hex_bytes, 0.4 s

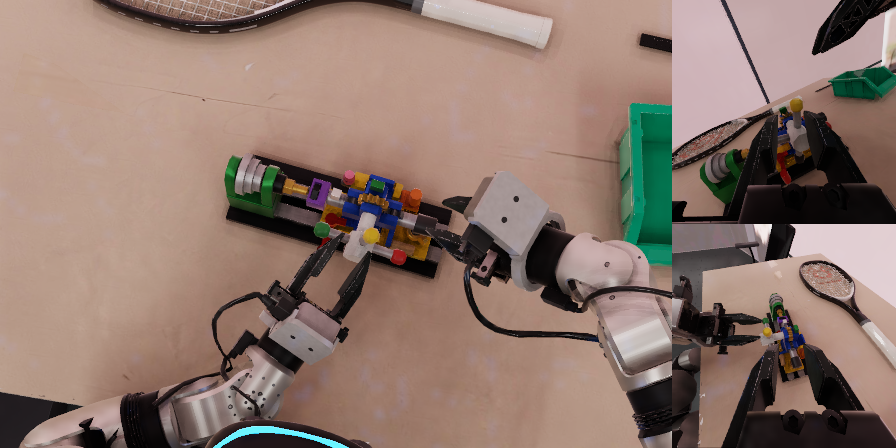R 102 745 219, -72 52 46, 52 -3 85, 27. L 15 800 201, 58 -16 80, 80 30 -51, 27. Camera 936, 0 96 28, 100 0 0

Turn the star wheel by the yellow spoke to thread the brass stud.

800800800800800800A7C8018097F8800800800A75
